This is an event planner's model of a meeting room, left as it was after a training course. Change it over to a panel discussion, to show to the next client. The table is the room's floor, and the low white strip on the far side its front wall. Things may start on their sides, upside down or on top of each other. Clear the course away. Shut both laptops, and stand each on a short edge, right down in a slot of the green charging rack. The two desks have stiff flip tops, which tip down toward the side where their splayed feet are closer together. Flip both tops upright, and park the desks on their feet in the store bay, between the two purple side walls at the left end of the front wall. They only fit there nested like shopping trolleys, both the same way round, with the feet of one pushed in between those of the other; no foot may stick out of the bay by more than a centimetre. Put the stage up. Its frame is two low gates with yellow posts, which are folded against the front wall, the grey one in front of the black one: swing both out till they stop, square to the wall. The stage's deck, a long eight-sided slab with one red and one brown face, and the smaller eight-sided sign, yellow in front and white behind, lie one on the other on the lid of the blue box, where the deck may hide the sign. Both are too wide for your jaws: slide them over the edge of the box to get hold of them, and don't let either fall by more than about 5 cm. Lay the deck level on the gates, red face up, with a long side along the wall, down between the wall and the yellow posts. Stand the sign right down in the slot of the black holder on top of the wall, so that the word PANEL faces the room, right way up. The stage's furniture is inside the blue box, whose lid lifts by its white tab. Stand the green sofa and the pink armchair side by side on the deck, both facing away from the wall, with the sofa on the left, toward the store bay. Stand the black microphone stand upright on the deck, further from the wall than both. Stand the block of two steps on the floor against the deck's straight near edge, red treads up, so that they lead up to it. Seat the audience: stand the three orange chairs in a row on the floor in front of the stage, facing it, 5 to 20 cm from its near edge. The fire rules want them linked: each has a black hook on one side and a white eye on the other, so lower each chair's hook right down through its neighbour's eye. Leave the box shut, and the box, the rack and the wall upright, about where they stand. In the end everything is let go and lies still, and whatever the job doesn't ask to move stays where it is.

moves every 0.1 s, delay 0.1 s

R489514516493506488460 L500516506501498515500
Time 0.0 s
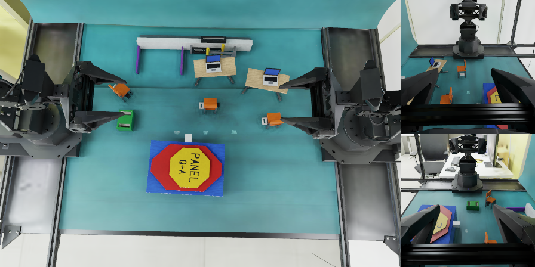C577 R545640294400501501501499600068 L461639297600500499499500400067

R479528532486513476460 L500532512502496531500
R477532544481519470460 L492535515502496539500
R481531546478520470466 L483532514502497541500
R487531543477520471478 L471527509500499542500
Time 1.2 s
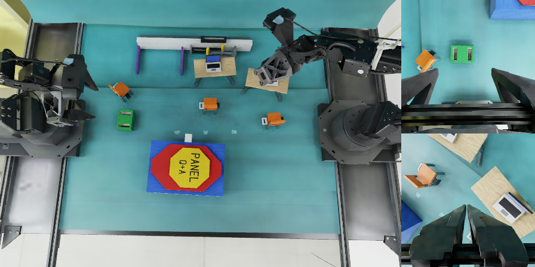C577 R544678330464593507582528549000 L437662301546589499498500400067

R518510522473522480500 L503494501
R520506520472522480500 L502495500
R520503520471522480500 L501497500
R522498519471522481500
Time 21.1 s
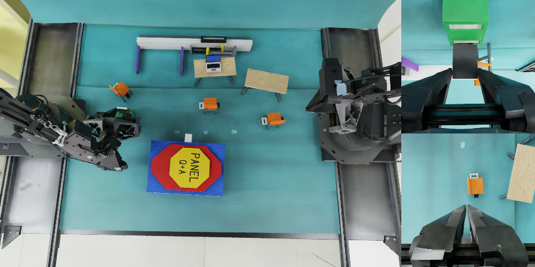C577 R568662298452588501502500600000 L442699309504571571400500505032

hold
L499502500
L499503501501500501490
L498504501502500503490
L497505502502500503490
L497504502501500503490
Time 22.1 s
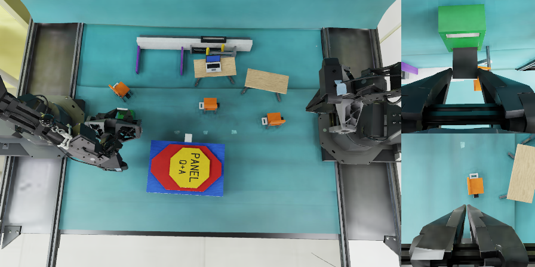C577 R568662298452588501502500600000 L442701309502569572400496506032

L498500501
L498500501
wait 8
L500504500500499499490
L500507500499499498490
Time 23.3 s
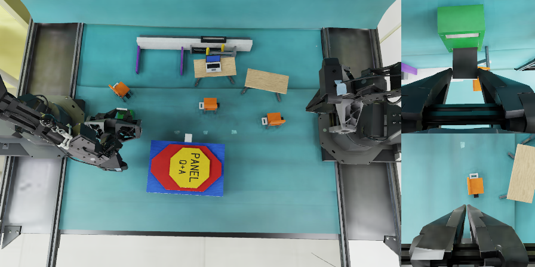C577 R568662298452588501502500600000 L441702309501569572400495506032

L501509500
L502508500499500497490
L502509500499500496490
L502509499498501496490
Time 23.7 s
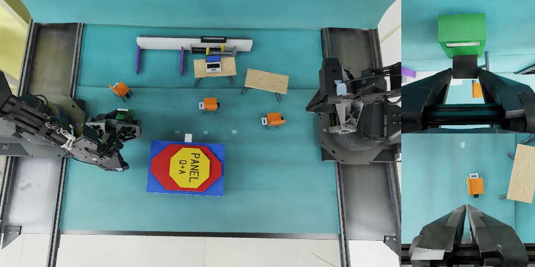C577 R568662298452588501502500600000 L441704309502570571400498504032

L502506499499501497490
L502503499
L502501499
L502501498
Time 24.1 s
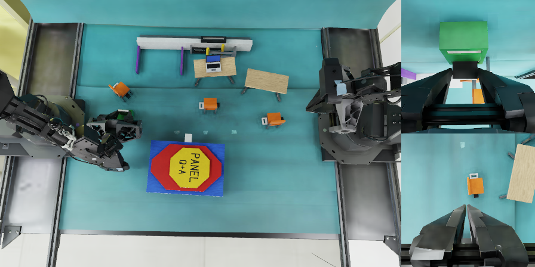C577 R568662298452588501502500600000 L442706309503570571400499505032

hold
L502500499
hold
hold
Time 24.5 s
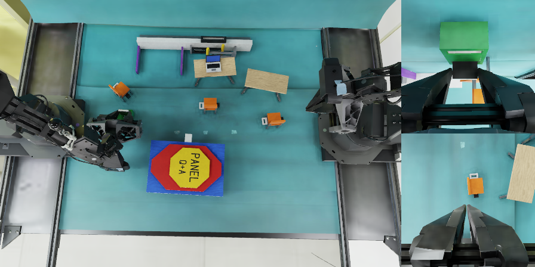C577 R568662298452588501502500600000 L442706309503570571400500505032

L501500499499501500521
L500500499499500500521
L500500499500500500515
hold
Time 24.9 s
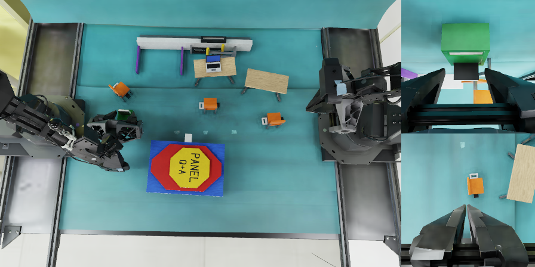C577 R568662298452588501502500600000 L442706309504571570400500505051

hold
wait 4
L500491493
L500483485
L503477477498497499460
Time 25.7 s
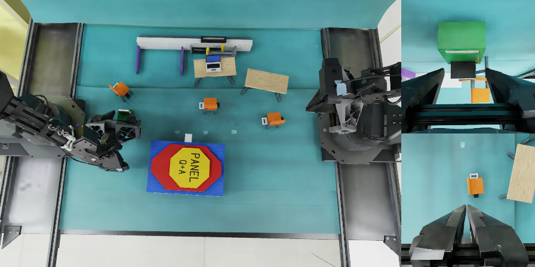C577 R568662298452588501502500600000 L441704307502570571400499504052

L507475472495493498460
L519483476489480496462
L528493482484470494481
L541496489480464492500
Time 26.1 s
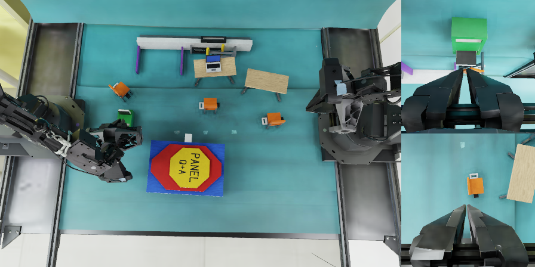C577 R568662298452588501502500600000 L445699299491577563401501485000

L549495492479463490500
L558490496478464488500
L563485500478465486500
L569479509478465484500
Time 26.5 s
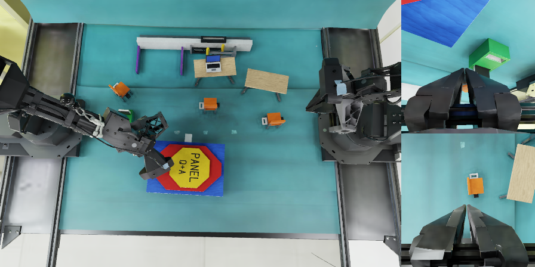C577 R568662298452588501502500600000 L462697297479591535418502443000

L572475516478466483500
L571471526478467482500
L570468533479469481500
L566466542480470480500
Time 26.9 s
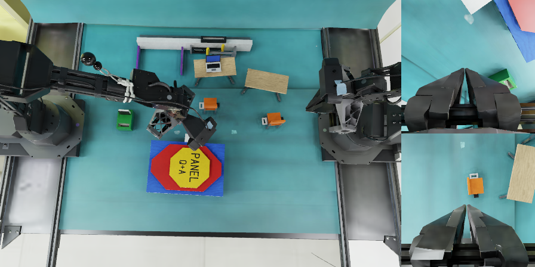C577 R568662298452588501502500600000 L482691303486599506443497418000

L562466548481471481500
L554468557482472481500
L548471564482472482500
L539478571481473483500
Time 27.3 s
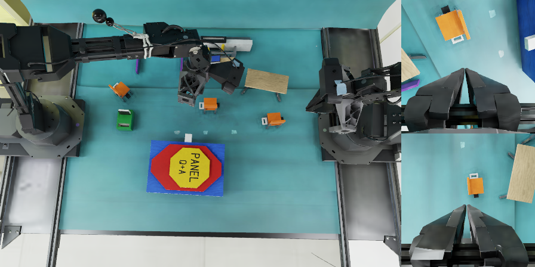C577 R568662298452588501502500600000 L503683322509597479476482405000

L531484575481473485500
L520495577481473487500
L511503576480474488500
L507500550488483491500
